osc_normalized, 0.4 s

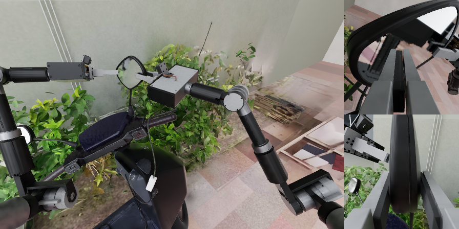R 643 96 1315, 51 86 4, 85 -51 10, 20. L 660 192 1316, 36 -92 -12, -83 -38 42, 0. Base. Camera 140 1 1518, 81 0 -58, 0 -100 0

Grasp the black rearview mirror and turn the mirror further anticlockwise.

[0.122, -0.069, 0.015, 0.038, 0.086, 0.156, 0.59, 0.066, -0.034, -0.001, -0.005, 0.007, 0.033, 1.00, 0.000, 0.000, -0.001]
